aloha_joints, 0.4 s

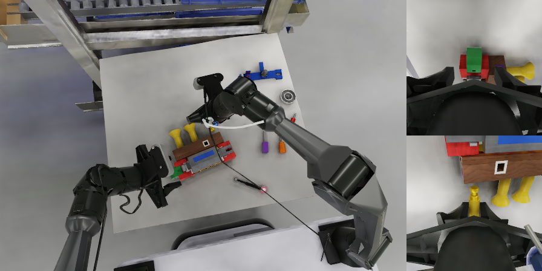R joints 33 128 -114 8 65 23, 406 17 37, 15 25 -96, -18 96 22, 17. L joints -5 88 -48 -46 55 100, 269 146 58, 11 -60 -79, 98 21 -3, 61. Camera 161 84 750, 27 -6 -96, -19 -98 1
[-0.081, 1.531, -0.843, -0.808, 0.958, 1.740, 0.72, 0.577, 2.241, -1.990, 0.140, 1.143, 0.407, 0.21]

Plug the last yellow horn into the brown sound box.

[-0.081, 1.531, -0.843, -0.808, 0.958, 1.740, 0.73, 0.582, 2.223, -2.016, 0.163, 1.143, 0.406, 0.00]
